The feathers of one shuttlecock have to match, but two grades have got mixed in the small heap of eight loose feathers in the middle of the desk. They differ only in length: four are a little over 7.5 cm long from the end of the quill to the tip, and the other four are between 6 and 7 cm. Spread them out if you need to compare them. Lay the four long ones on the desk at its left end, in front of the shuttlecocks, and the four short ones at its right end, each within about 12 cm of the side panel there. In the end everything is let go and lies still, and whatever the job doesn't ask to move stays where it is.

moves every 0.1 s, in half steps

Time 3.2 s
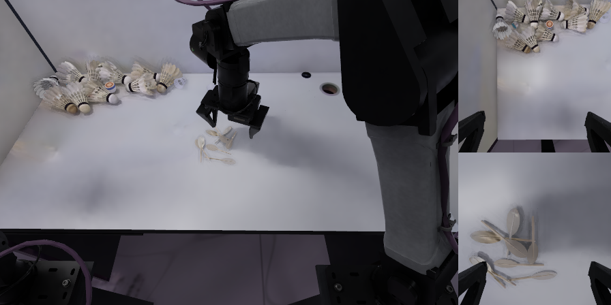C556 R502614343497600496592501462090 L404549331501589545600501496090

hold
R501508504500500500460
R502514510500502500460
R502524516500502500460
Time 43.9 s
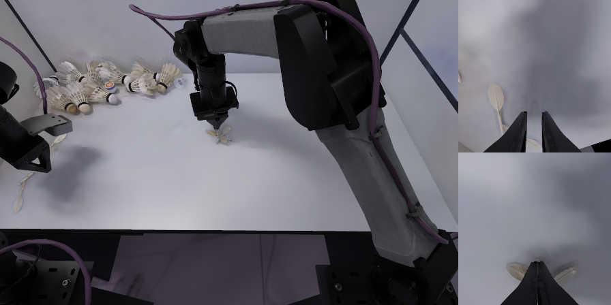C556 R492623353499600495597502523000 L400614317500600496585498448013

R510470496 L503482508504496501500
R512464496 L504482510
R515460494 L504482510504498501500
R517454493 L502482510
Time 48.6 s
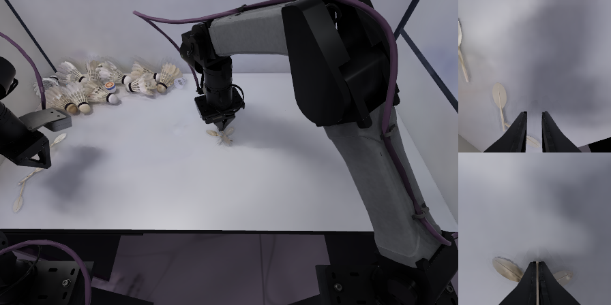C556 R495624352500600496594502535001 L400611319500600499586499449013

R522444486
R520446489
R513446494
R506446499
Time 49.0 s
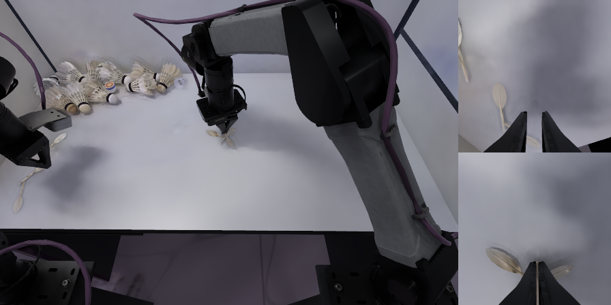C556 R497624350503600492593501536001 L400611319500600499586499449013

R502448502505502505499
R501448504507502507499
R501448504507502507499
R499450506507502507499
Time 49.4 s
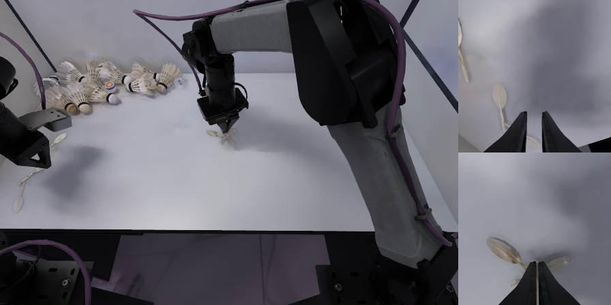C556 R497621349502600493593501536001 L400611319500600499586499449013

R497462509507502505499
R499482506
R501498504
R499502504
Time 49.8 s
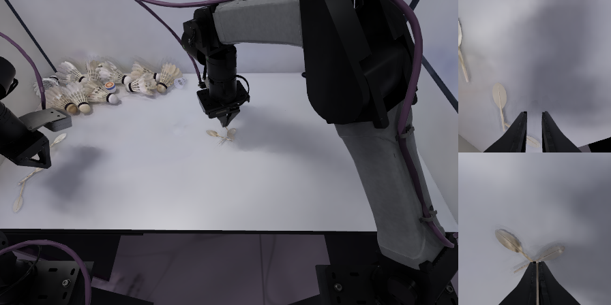C556 R497617350500600495593502536001 L400611319500600499586499449013

R499502504
R497502505
R497502505
R496502503
R500506500
R500508498
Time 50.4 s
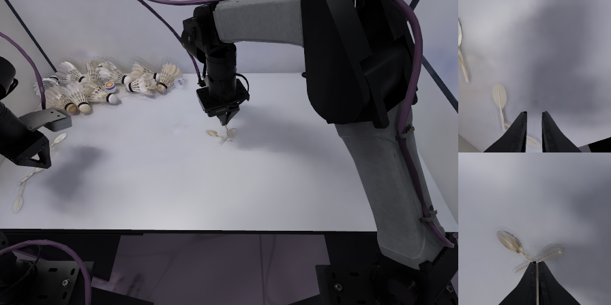C556 R497616350500600496593502536001 L400611319500600499586499449013

R500508500
R500508498
R529508491
R558508483498498500499
R560504480
R563484488505494503499
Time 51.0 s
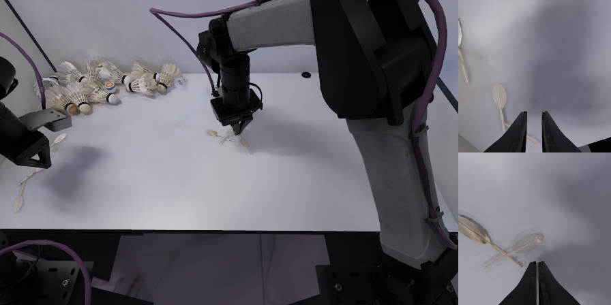C556 R506621346503599490594500533001 L400611319500600499586499449013

R558472493509492507499
R569476485509490507499
R576482482507490505499
R581488485507488505499
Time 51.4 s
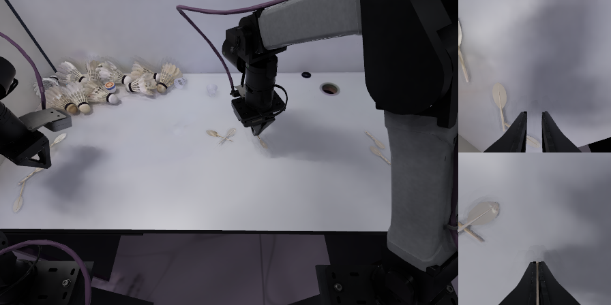C556 R518619343502600492594501534001 L400611319500600499586499449013

R578490484507488505499
R576490482507486503499
R576488482507486503499
R576490482507486503499
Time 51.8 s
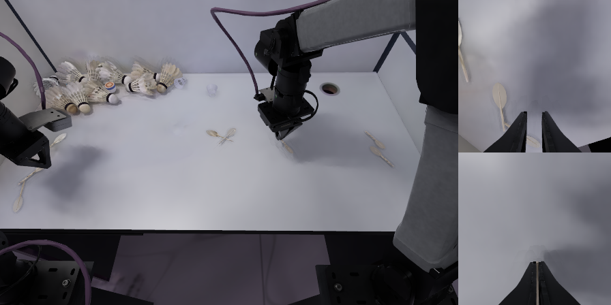C556 R532618340501600492593502536001 L400611319500600499586499449013

R580492481507486503499
R582492479507486503499
R580492479507486503499
R579492477506486501499
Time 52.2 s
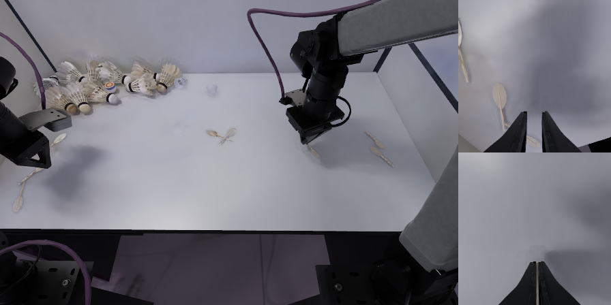C556 R546618336500600493593502537001 L400611319500600499586499449013

R579494477506484501499
R579496475504484501499
R581498475504484501499
R581498475504484501499
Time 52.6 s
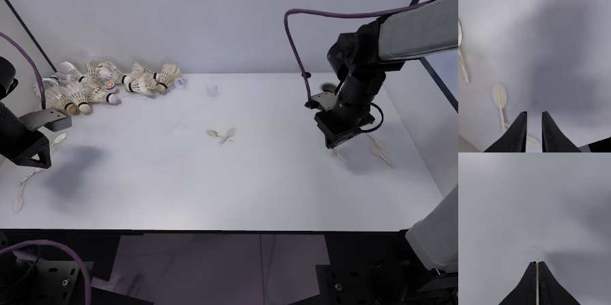C556 R560618332500600493592503538001 L400611319500600499586499449013

R581498473504482499499
R579496471504482499499
R579498471504482499499
R579498471502482500499
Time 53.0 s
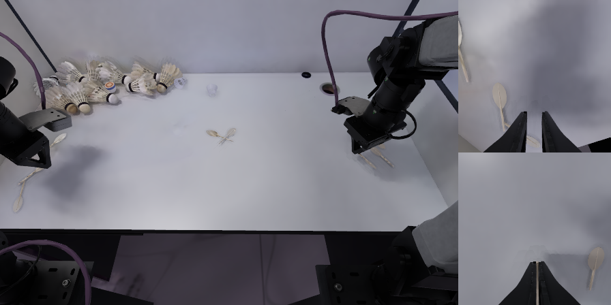C556 R574618328499600494591503540001 L400611319500600499586499449013

R579508471502482500499
R579516471502482500499
R551516478502484500499
R528526485502484500499
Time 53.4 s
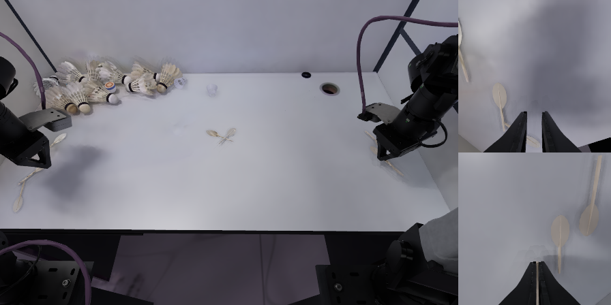C556 R587619325500600495591503542001 L400611319500600499586499449013

R513540490500486500499
R502536489500488500499
R498528490498490500499
R499516492498492500499
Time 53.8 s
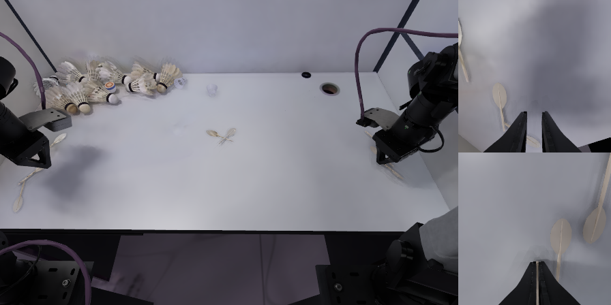C556 R588623325500600496589502546001 L400611319500600499586499449013

R499512494
R496512490496496501514
R496510488496496501513
R496510488496498501509
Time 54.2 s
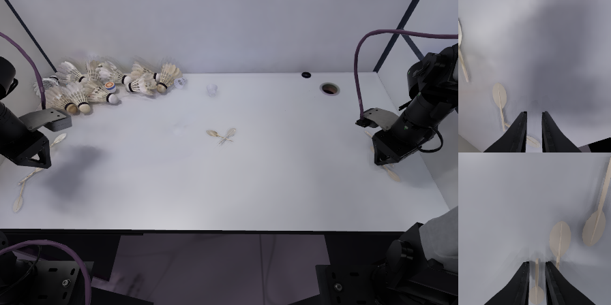C556 R588623325500600496588502547013 L400611319500600499586499449013

R496508490
R499504496
hold
R494476499
R488448500500504500500
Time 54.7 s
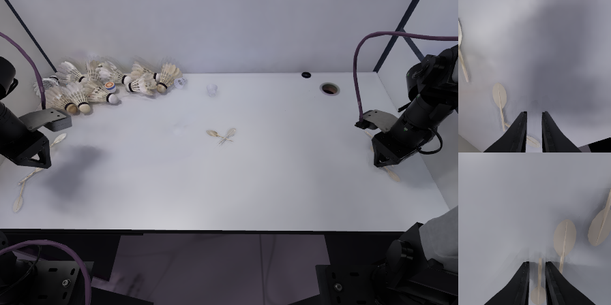C556 R587623323500600494588503547013 L400611319500600499586499449013

R458446505500514500500
R434446519504526499500
R417458523504532499500
R414470522502540500500
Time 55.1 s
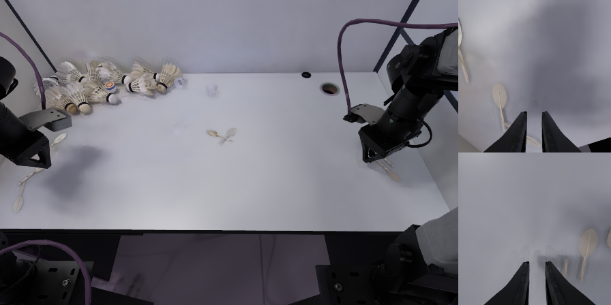C556 R577619324500600493591503542013 L400611319500600499586499449013

R417474523504546499500
R417476525506548499500
R415476528506550499500
R415478528506550501500
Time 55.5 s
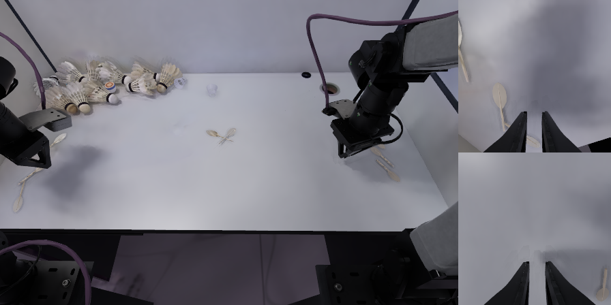C556 R564618327500600494596502527013 L400611319500600499586499449013

R415482528504550501500
R413486524502550502500
R410488522500550502500
R412488522502550502500
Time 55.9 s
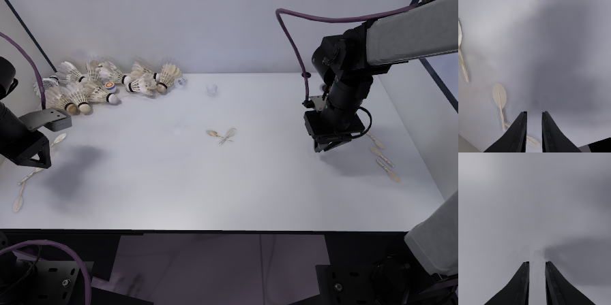C556 R550617331499600495600501509013 L400611319500600499586499449013

R411486524502550502500
R410488522502550502500
R412488522500548502500
R410488520500548502500
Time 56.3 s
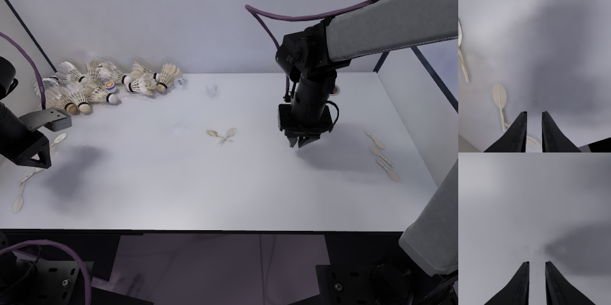C556 R536617334499600495600501490013 L400611319500600499586499449013

R410486518500548502500
R410486518500548502500
R409486516500548502500
R409488516500548500500
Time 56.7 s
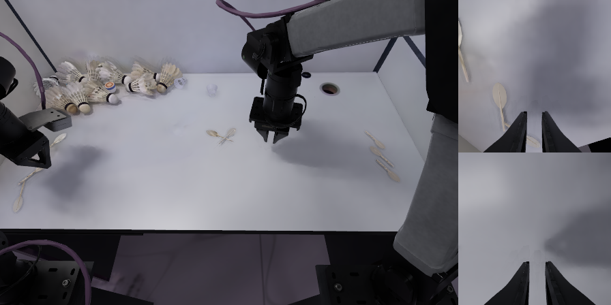C556 R524617338497600496597502475013 L400611319500600499586499449013

R413488514500546500500
R413490512500546500500
R421490510500542500500
R431488509498540500500
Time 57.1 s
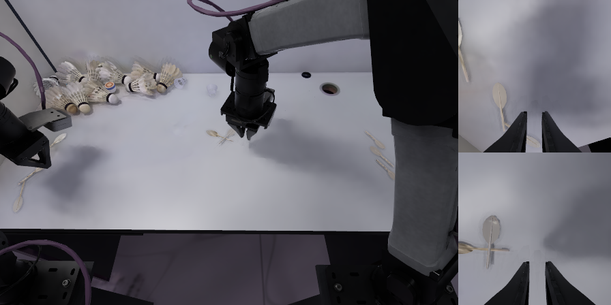C556 R509617341496600497590502456013 L400611319500600499586499449013

R442490507498534500500
R464490502498526498500
R469490499498522498500
R471490498498520498500
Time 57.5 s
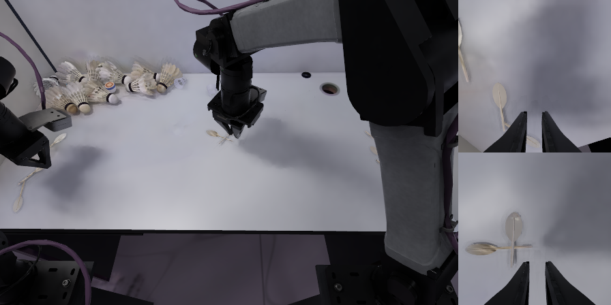C556 R503616343496600497584502446013 L400611319500600499586499449013

R468490501500518500500
R469492499500514500500
R473492498500512498500
R473492498500512498500
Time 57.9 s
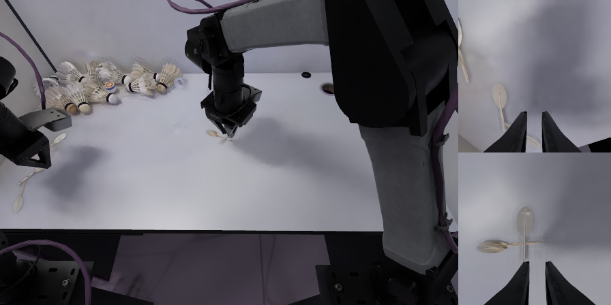C556 R499616343496600497581501442013 L400611319500600499586499449013

R474492500500512500500
R478492499500512500500
R484492499500510500500
R488492498500506500500
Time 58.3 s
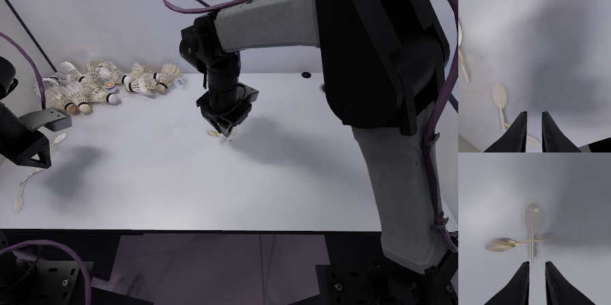C556 R497616344496600498579502439013 L400611319500600499586499449013

R489492496
R489492496
R489492498
R489492498
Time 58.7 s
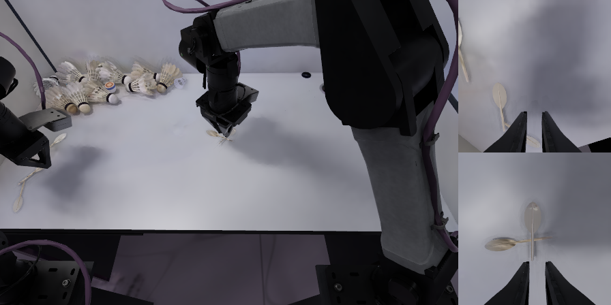C556 R497616344496600498579501438013 L400611319500600499586499449013

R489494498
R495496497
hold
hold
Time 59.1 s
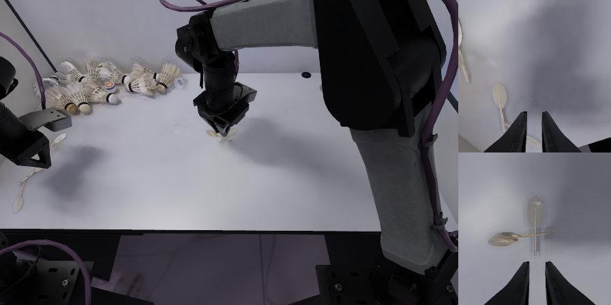C556 R496615343496600498578501438013 L400611319500600499586499449013

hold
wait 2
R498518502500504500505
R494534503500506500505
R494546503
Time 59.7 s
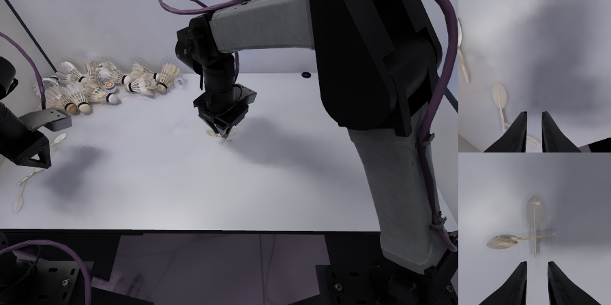C556 R496617344496600497577501436018 L400611319500600499586499449013

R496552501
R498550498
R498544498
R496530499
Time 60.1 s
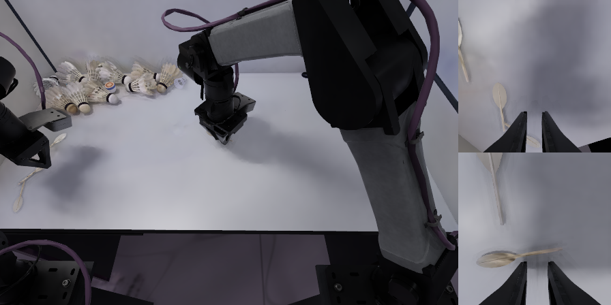C556 R496624344497600497576501435018 L400611319500600499586499449013

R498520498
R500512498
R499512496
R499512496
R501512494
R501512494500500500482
